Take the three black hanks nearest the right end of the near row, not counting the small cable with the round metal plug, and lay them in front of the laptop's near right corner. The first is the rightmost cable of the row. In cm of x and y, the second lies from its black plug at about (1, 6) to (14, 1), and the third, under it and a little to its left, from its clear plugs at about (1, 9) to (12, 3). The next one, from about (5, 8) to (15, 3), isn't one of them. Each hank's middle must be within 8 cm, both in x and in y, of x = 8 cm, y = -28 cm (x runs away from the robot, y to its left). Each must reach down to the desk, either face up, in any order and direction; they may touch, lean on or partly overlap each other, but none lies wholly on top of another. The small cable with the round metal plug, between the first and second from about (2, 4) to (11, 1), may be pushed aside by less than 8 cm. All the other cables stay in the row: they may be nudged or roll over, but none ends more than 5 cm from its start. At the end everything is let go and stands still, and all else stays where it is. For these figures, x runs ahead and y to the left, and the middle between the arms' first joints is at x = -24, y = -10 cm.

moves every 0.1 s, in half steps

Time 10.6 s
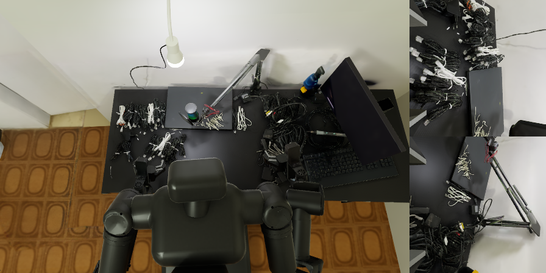C572 R567782330477559578596499530106e563750205 L428814325509557581599501488107e412753201

L512508507494504501460
L523516515488510503460
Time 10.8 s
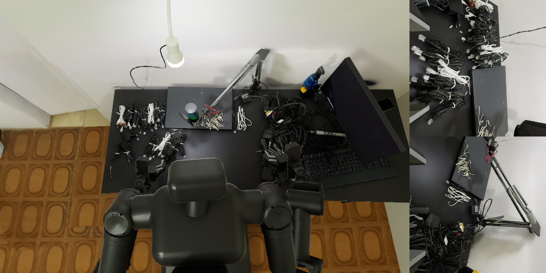C572 R567782330477559578596499530106e563750205 L429816325510561579599501486089e411755203

L544520532480518505460e461552566
L558530541474522506460e460572597
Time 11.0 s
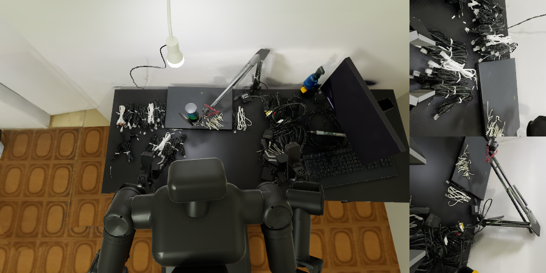C572 R567782330477559578596499530106e563750205 L434820327514569571598501479060e408761210

L566524553475524508473
L566528553474524506486
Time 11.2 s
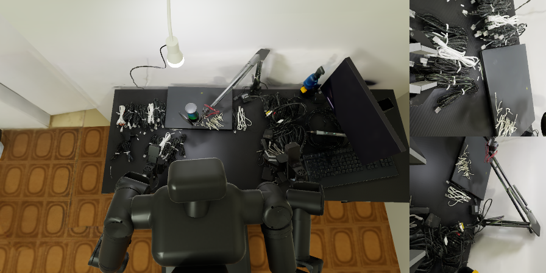C572 R567782330477559578596499530106e563750205 L440824331518577562596501471041e406768222

L551518544480520505500
L536512533487514504500
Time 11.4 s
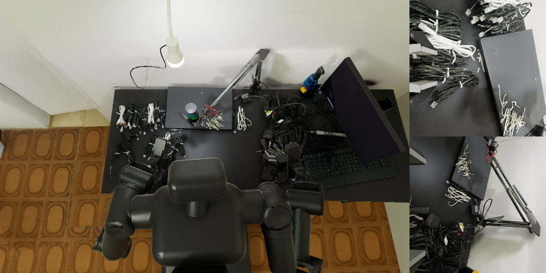C572 R567782330477559578596499530106e563750205 L445826335520581555594501465040e407774232

L520506519494508501500
L509500509
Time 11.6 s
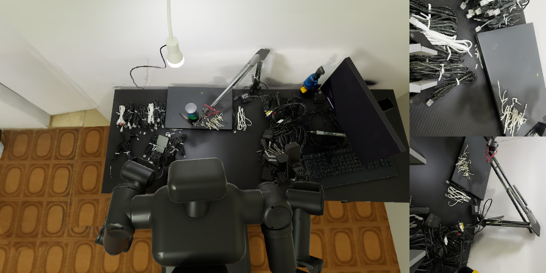C572 R567782330477559578596499530106e563750205 L446826337521582553593500463040e407775236

hold
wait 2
L504512505
